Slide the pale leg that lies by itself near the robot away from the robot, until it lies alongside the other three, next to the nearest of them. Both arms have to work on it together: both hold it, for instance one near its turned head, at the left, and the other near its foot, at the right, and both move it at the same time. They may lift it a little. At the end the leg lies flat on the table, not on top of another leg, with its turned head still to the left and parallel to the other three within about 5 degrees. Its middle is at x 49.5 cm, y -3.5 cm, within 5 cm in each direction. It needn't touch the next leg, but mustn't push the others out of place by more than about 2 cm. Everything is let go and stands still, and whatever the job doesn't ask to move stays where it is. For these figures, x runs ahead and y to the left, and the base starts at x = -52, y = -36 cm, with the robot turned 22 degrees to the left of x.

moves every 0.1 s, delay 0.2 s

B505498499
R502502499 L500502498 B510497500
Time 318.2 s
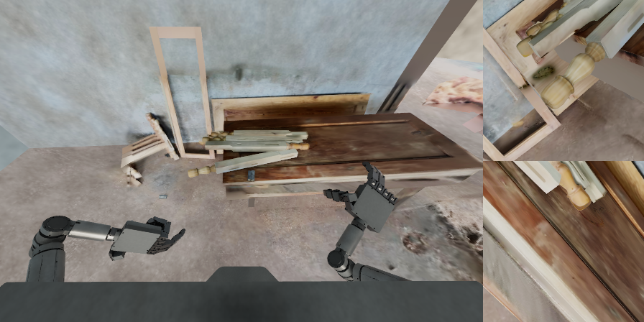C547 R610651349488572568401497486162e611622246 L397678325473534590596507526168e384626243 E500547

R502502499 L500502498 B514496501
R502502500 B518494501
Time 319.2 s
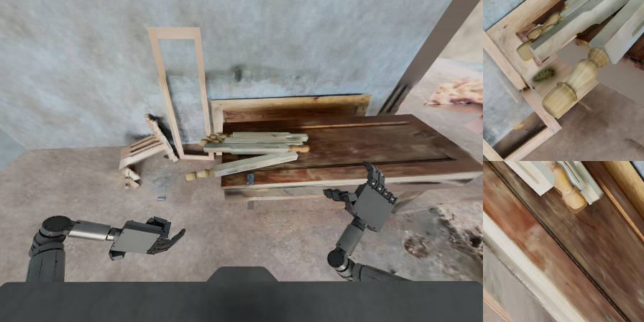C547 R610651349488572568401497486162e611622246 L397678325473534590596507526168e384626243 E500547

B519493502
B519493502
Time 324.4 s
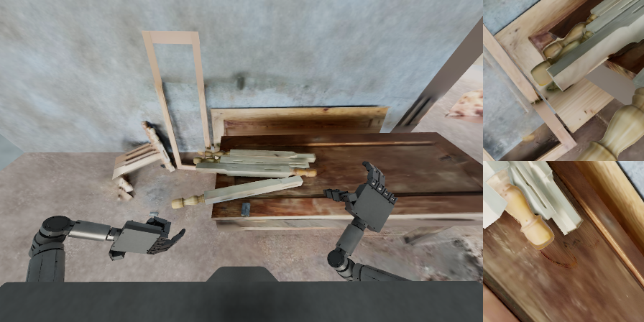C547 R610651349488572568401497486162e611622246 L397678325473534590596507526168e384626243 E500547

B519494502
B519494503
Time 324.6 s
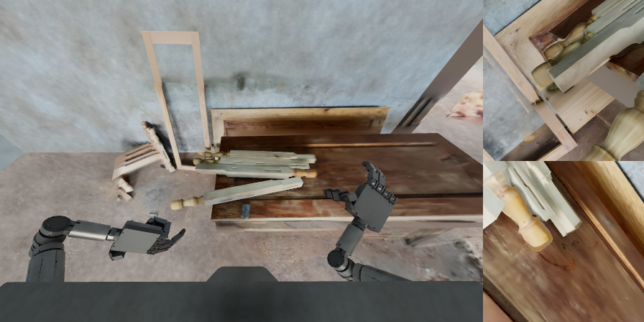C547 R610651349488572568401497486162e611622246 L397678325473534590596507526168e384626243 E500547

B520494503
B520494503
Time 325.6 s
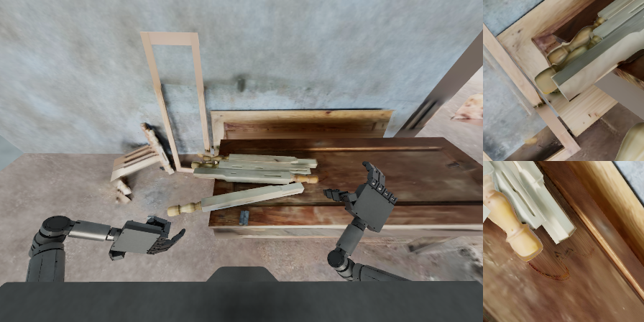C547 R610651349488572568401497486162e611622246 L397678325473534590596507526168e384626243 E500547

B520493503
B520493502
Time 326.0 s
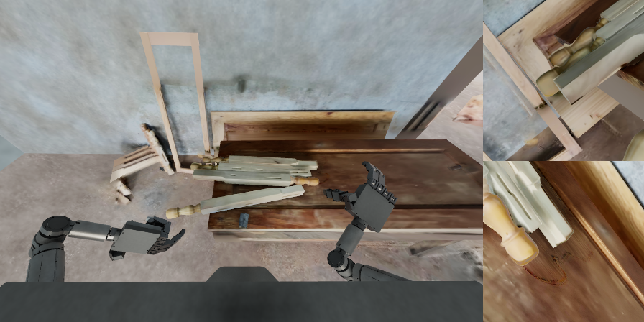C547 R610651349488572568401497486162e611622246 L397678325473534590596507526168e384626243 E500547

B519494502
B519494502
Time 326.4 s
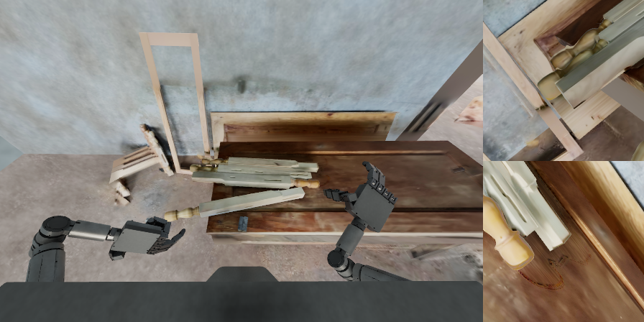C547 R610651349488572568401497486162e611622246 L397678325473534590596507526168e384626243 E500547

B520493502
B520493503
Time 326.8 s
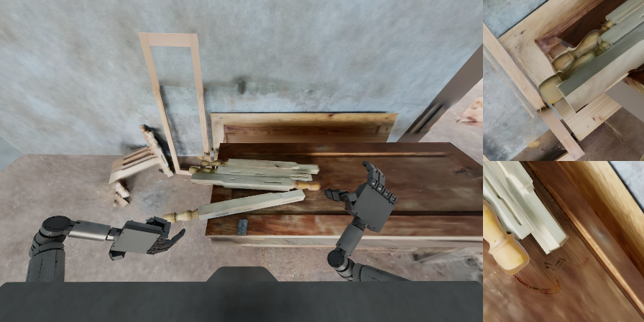C547 R610651349488572568401497486162e611622246 L397678325473534590596507526168e384626243 E500547

B519494503
B519494502
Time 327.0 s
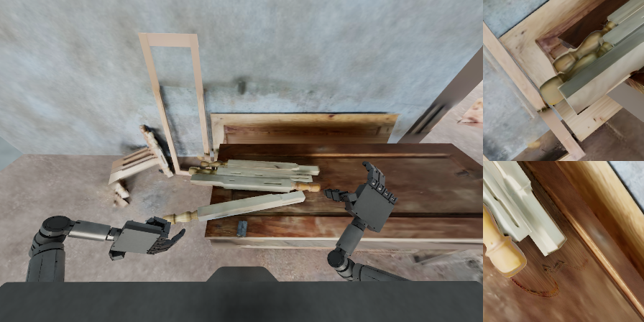C547 R610651349488572568401497486162e611622246 L397678325473534590596507526168e384626243 E500547

B519493502
B519493502
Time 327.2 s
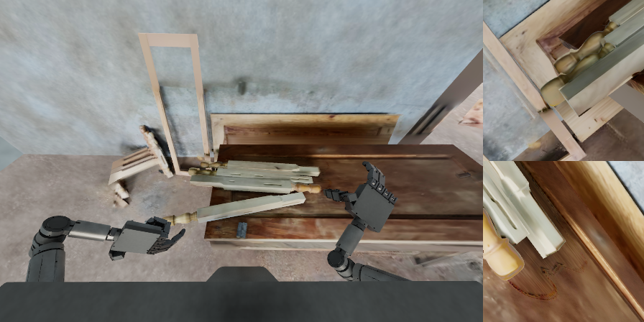C547 R610651349488572568401497486162e611622246 L397678325473534590596507526168e384626243 E500547

B519493502
B519493502
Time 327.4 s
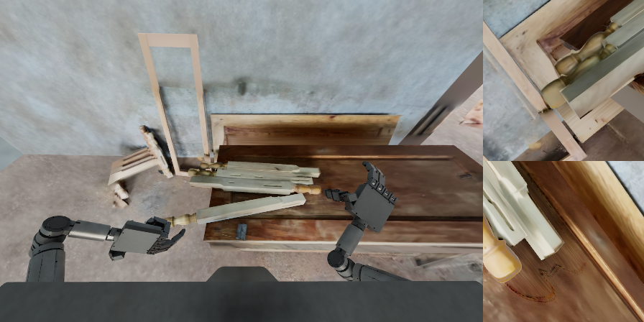C547 R610651349488572568401497486162e611622246 L397678325473534590596507526168e384626243 E500547

B520494502
B520494502
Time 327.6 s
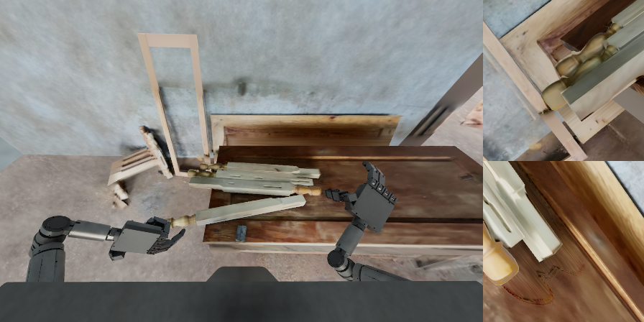C547 R610651349488572568401497486162e611622246 L397678325473534590596507526168e384626243 E500547

B520494502
B520493502
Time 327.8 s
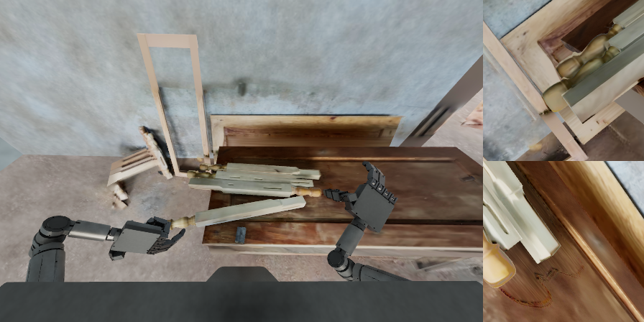C547 R610651349488572568401497486162e611622246 L397678325473534590596507526168e384626243 E500547

B519493503
B519493503
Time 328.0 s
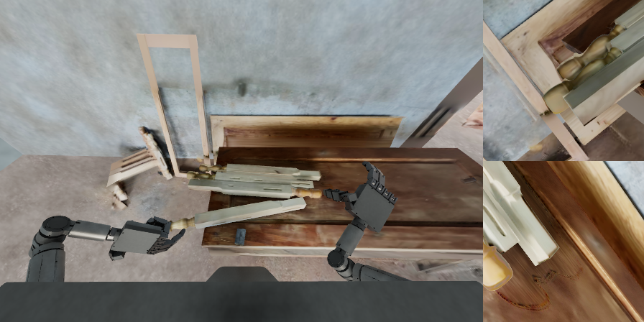C547 R610651349488572568401497486162e611622246 L397678325473534590596507526168e384626243 E500547

B519493502
B519494502
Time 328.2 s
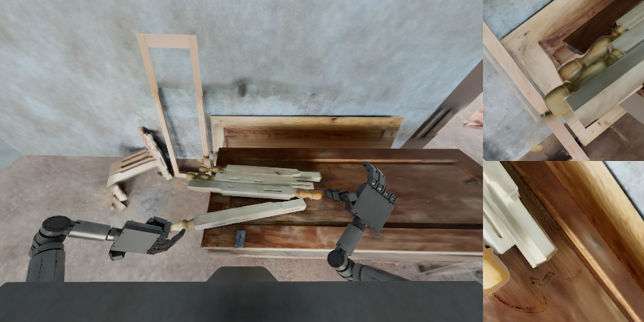C547 R610651349488572568401497486162e611622246 L397678325473534590596507526168e384626243 E500547

B519494502
B520494503
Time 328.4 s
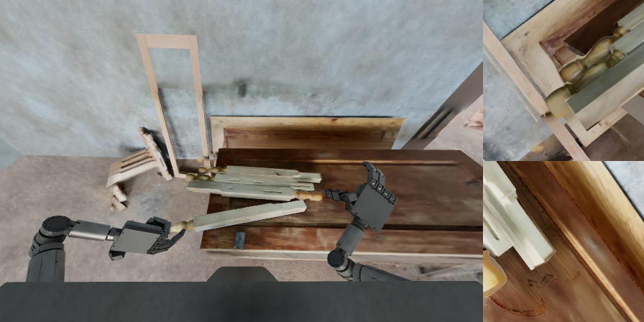C547 R610651349488572568401497486162e611622246 L397678325473534590596507526168e384626243 E500547

B520493503
B520493503
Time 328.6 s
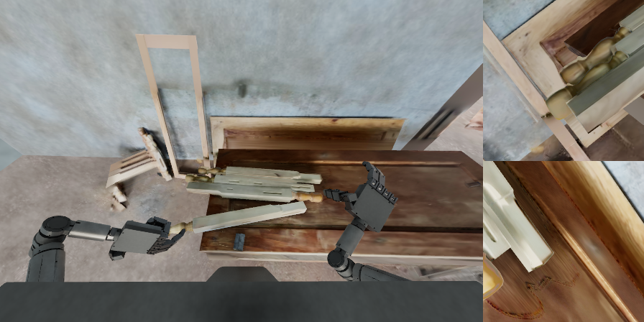C547 R610651349488572568401497486162e611622246 L397678325473534590596507526168e384626243 E500547

B520493502
B519493502
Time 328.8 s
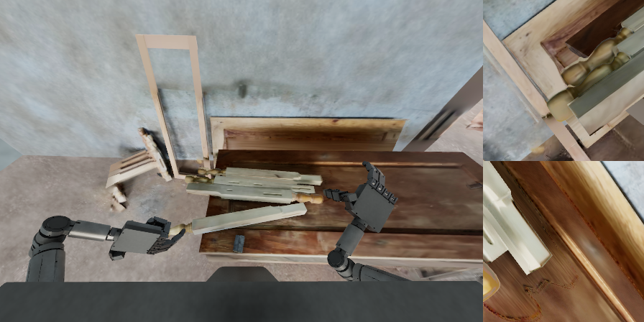C547 R610651349488572568401497486162e611622246 L397678325473534590596507526168e384626243 E500547

B519494502
B519494502
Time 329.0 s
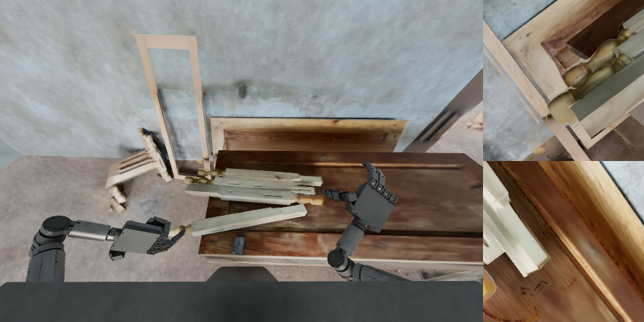C547 R610651349488572568401497486162e611622246 L397678325473534590596507526168e384626243 E500547

B519494502
B519493502
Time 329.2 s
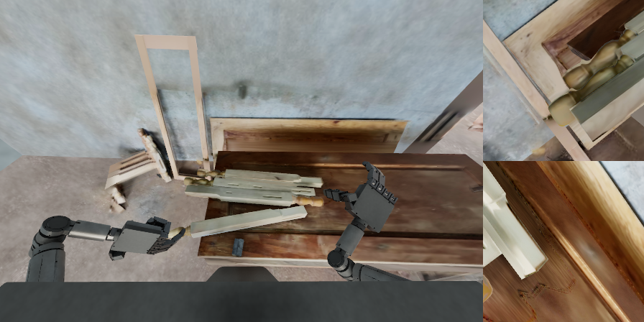C547 R610651349488572568401497486162e611622246 L397678325473534590596507526168e384626243 E500547

B519493503
B520493503
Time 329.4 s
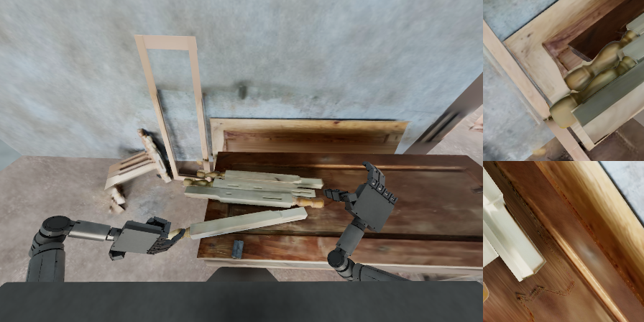C547 R610651349488572568401497486162e611622246 L397678325473534590596507526168e384626243 E500547

B520493502
B520494502
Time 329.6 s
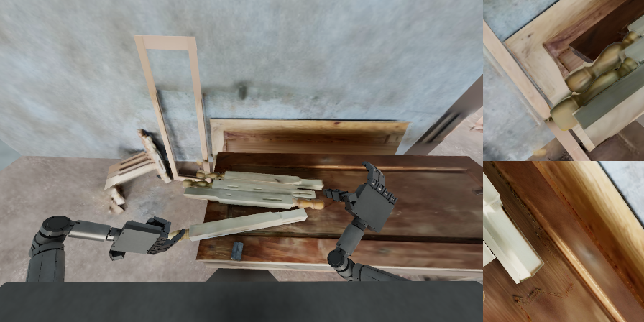C547 R610651349488572568401497486162e611622246 L397678325473534590596507526168e384626243 E500547

B520494502
B519494502
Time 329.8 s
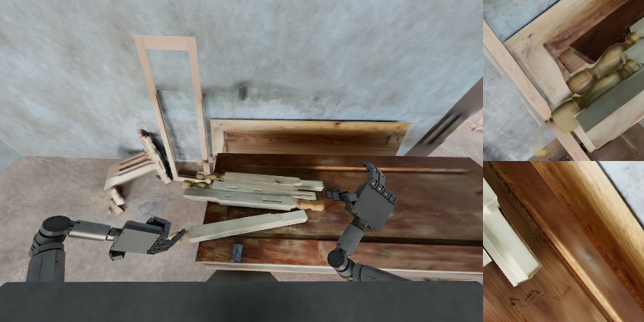C547 R610651349488572568401497486162e611622246 L397678325473534590596507526168e384626243 E500547

B519493503
B519493502
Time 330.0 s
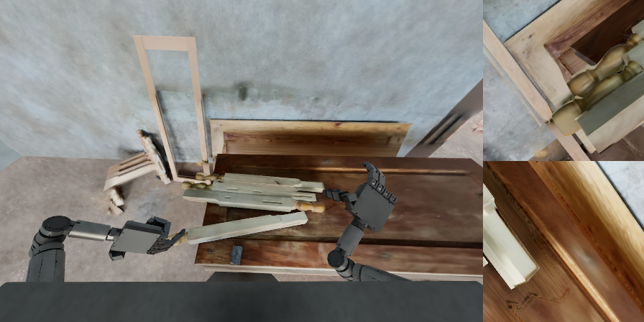C547 R610651349488572568401497486162e611622246 L397678325473534590596507526168e384626243 E500547

B519493502
B519493502
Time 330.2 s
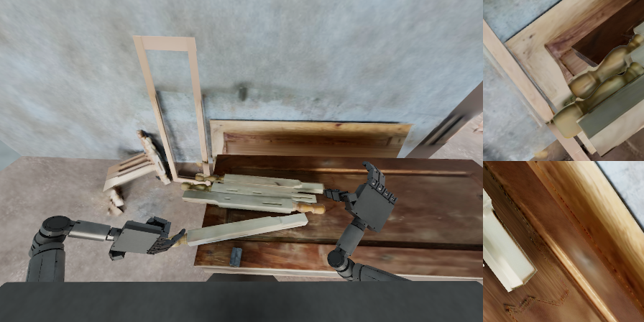C547 R610651349488572568401497486162e611622246 L397678325473534590596507526168e384626243 E500547

B519493503
B519494503
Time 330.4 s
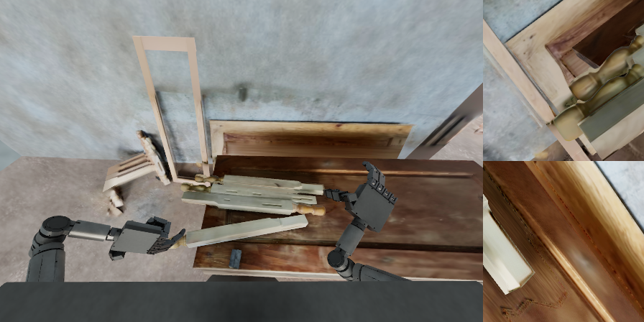C547 R610651349488572568401497486162e611622246 L397678325473534590596507526168e384626243 E500547

B520494503
B520494502
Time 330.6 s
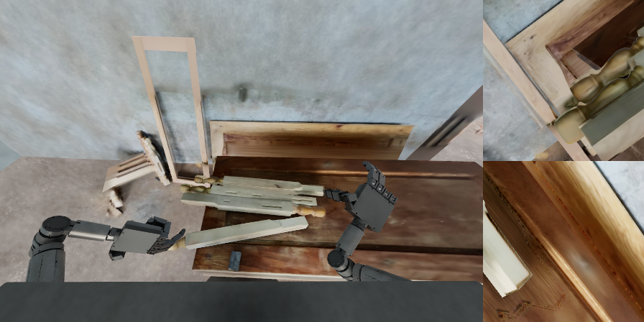C547 R610651349488572568401497486162e611622246 L397678325473534590596507526168e384626243 E500547

B520493502
B520493502
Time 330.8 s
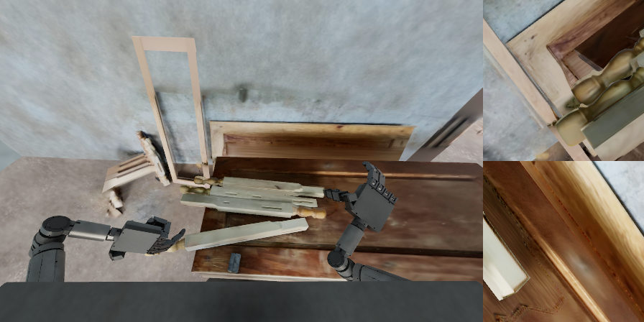C547 R610651349488572568401497486162e611622246 L397678325473534590596507526168e384626243 E500547

B519493502
B519493502
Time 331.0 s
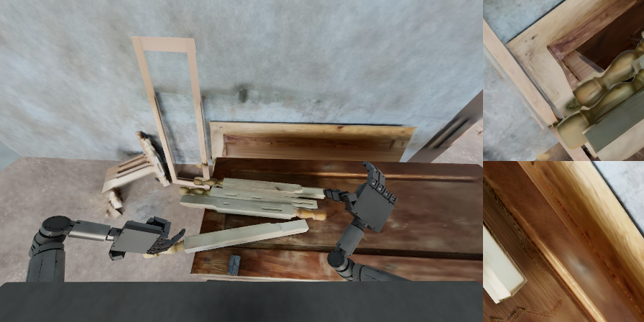C547 R610651349488572568401497486162e611622246 L397678325473534590596507526168e384626243 E500547

B519494502
B519494503
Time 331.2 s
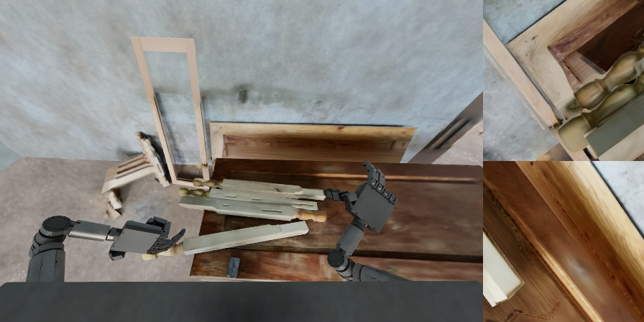C547 R610651349488572568401497486162e611622246 L397678325473534590596507526168e384626243 E500547

B519494502
B519493502
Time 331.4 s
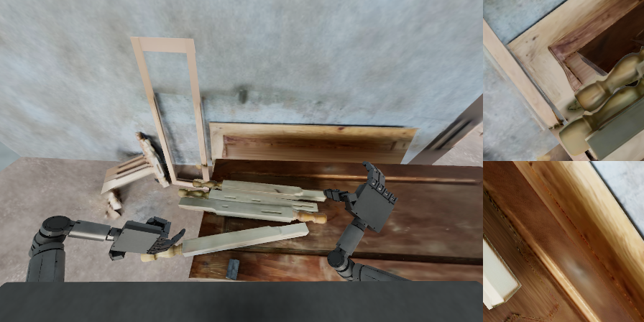C547 R610651349488572568401497486162e611622246 L397678325473534590596507526168e384626243 E500547

B519493502
B520493503
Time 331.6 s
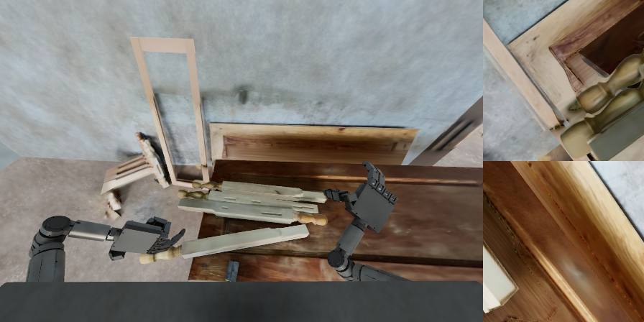C547 R610651349488572568401497486162e611622246 L397678325473534590596507526168e384626243 E500547

B515495502
B510496501
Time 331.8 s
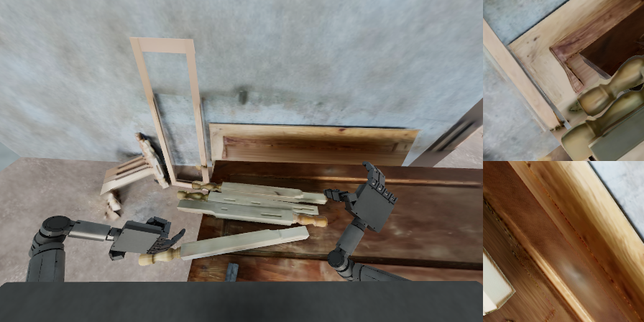C547 R610651349488572568401497486162e611622246 L397678325473534590596507526168e384626243 E500547

B506498501
hold
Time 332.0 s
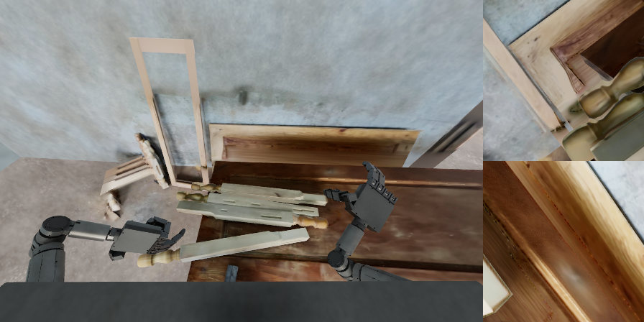C547 R610651349488572568401497486162e611622246 L397678325473534590596507526168e384626243 E500547

hold
hold
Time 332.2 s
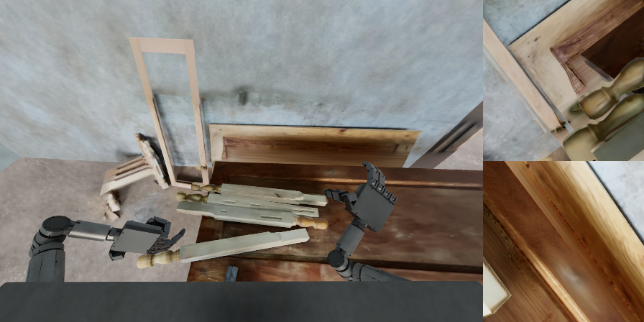C547 R610651349488572568401497486162e611622246 L397678325473534590596507526168e384626243 E500547

hold
R496501498499499499460 L502500499500498499460
R492502497498497497460 L504500498500496497460
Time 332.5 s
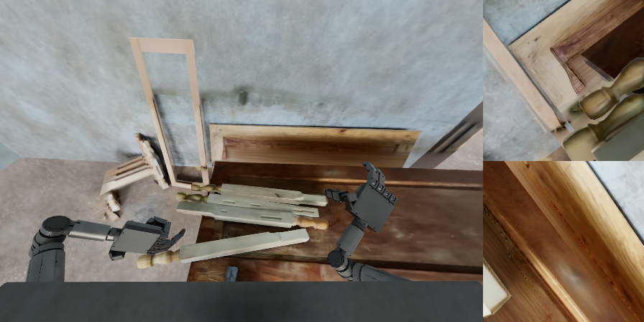C547 R610651349488572568401497486162e611622246 L397678325473534590596507526168e384626243 E500547

R483505494497494494462 L508500496499492494460
R476507492495492492475 L511500495499489492469
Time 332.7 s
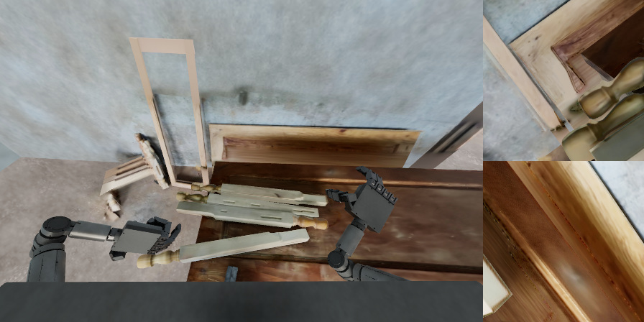C547 R610651348488573567401498485128e611622246 L397678325472535589596506527134e385626243 E500547

R468510489494490490492 L514500493499485490489
R463511487493488489500 L516501491499482488500
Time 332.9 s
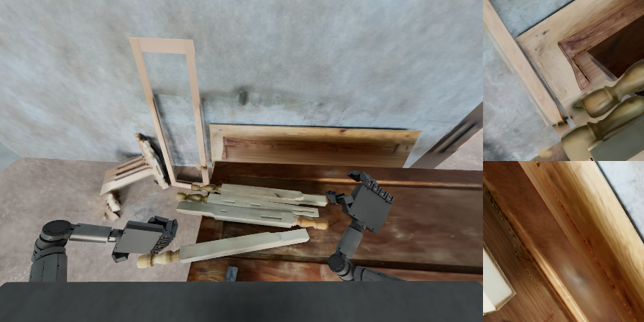C547 R606652347489576564402503480100e612622245 L399678324468537587594502534103e388627241 E500547

R459512486492487487500 L519500490499481487500
R458512485492486486500 L520500489498480486500
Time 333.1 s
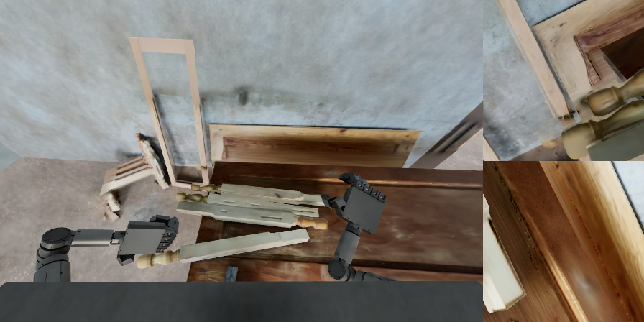C547 R598654344490580560404509472096e612622243 L402678323461541582589494545097e394627237 E500547

R456513484491486487500 L520500489498479485500
R457513484491486487500 L519501489498479485500
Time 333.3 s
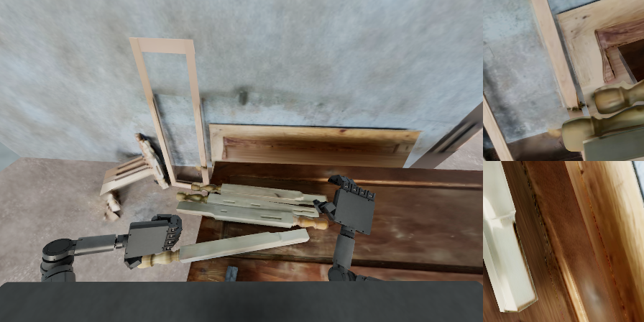C547 R589657342493584553409517462096e614622242 L406678321453546576580486558097e402627232 E500547

R457512485492486487500 L519501489498480486500
R457512485492486486500 L520500489498480486500
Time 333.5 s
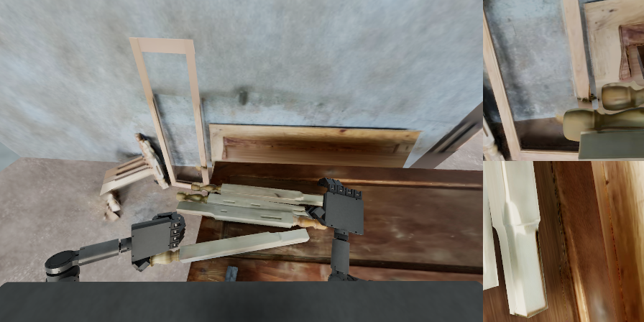C547 R580660338497588547416523451096e615622242 L410678319448552567568479570097e411626228 E500547

R456512485491485486500 L521500489498479485500
R455512485491485487500 L520500489498479485500e530479477
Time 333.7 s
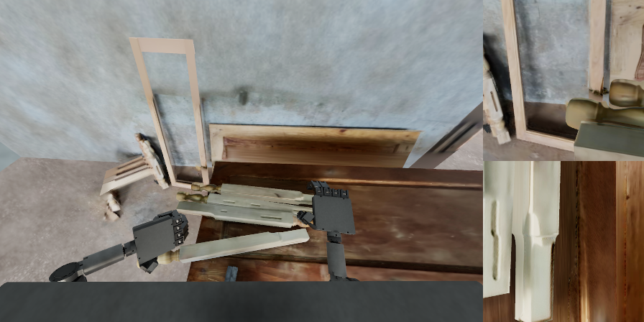C547 R571663335502591541424528441096e615622241 L414678316444559558555474579097e420622225 E500547

R456512485491486487500 L520500489498479486500e526478476
R456512485492486486500 L522501488498480486500
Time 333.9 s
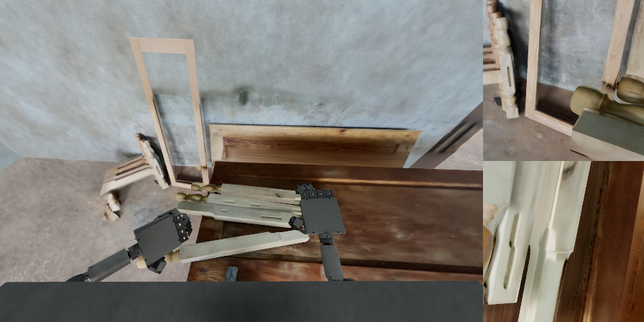C547 R561666332508593535434531431096e616622242 L418678314442566548538470587097e428618222 E500547

R455511485492486487500 L521501489498479485500
R457511486492486487500 L522500489499480485500e502481467
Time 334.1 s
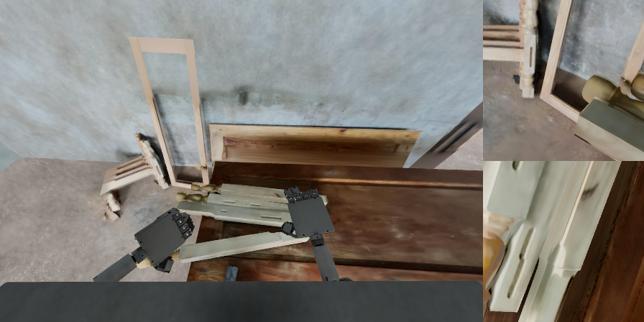C547 R552669328515594530446533423096e615622243 L422677312442572538520468592097e433614217 E500547

R459510487492487487500 L521500489499482486500e500483471
R460509487492488488500 L521500489498483486500
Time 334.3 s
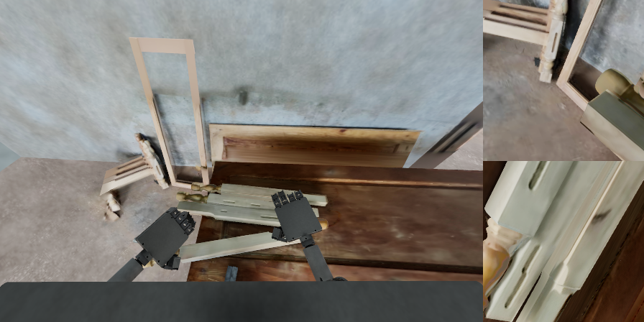C547 R543672325523594526458533416096e612622244 L425677311445578528501467594097e435609211 E500547

R465508488493490491500 L518500491498485489500
R470507490494491492500 L515500493499487491500
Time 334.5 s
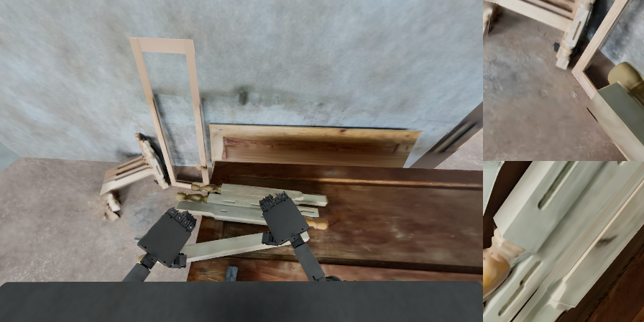C547 R534674323530593522470531410096e609622246 L429677309450584520485468594097e435605205 E500547

R479503494497494495500 L510500495500492494500
R487502496498496497500 L507500496499495495500
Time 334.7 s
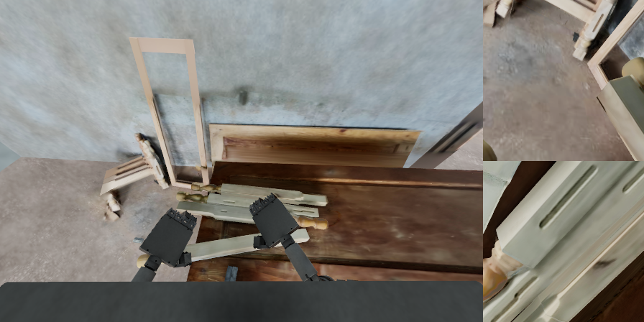C547 R527676320535592520478528407096e605622247 L432677307454588514472471592097e436603203 E500547

R495502499 L503500498499497497500
R498500500
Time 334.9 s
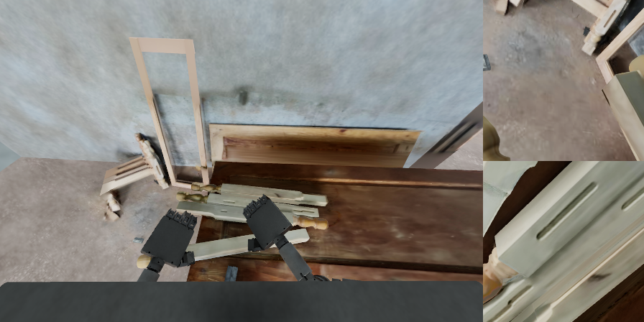C547 R523677319537591519483527405096e603622247 L434677306458590512466472590097e436601201 E500547

hold
hold
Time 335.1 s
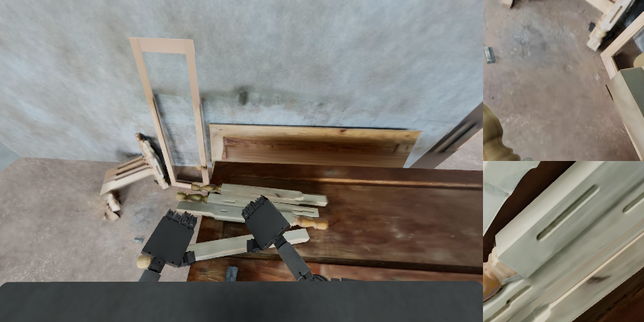C547 R522677319538590519485527405096e603622248 L435677305459591510464474590097e436601201 E500547

hold
R500507500e500507500 L500507500e500508500
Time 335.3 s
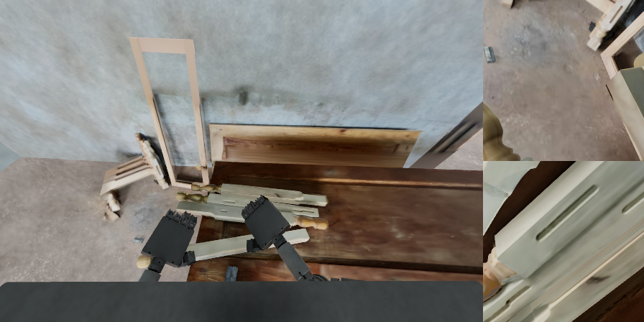C547 R522677319538590519485527405096e603622248 L435677305459591510464474590097e436601201 E500547

R500514500e500514500 L500514500e500515500
R500518500e500518500 L500518500e500518500
R500518500e500518500 L500518500e500518500
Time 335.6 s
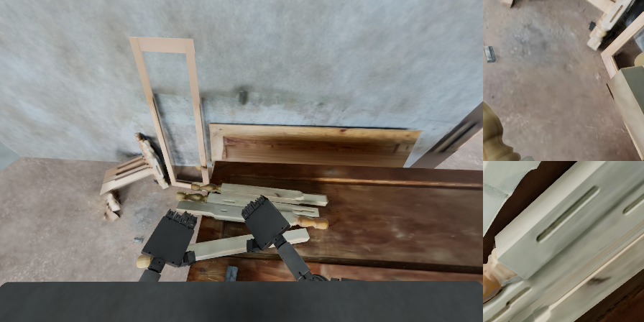C547 R522677319538590519485527405096e603622248 L435677306459591510464474590097e436601201 E500547

R500518500e500518500 L500518500e500518500
R500518500e500518500 L500518500e500518500
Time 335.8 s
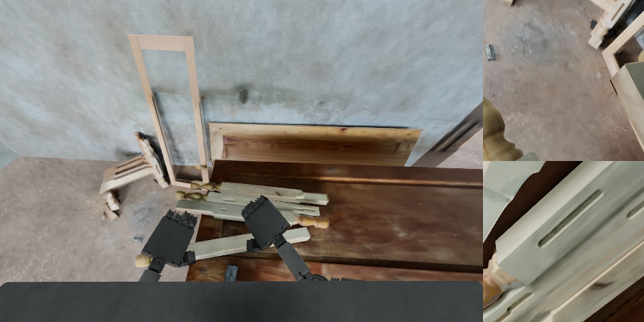C547 R522677319538590519485527405096e603622248 L435677305459591510464474590097e436601201 E500547

R500518500e500518500 L500518500e500518500
R500518500e500518500 L500518500e500518500
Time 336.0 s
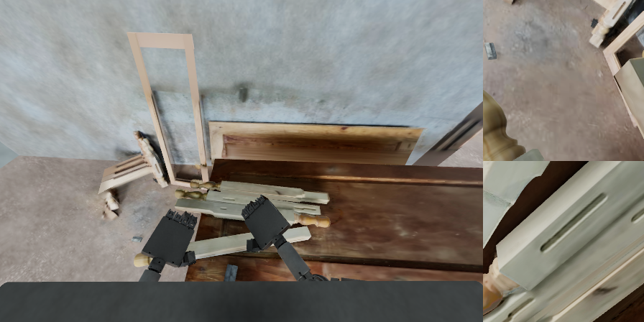C547 R522677319538590519485527405096e603622248 L435677305459591510464474590097e436601201 E500547

R500517500e500518501 L500518500e500518500
R500517500e500517501 L500518500e500518500
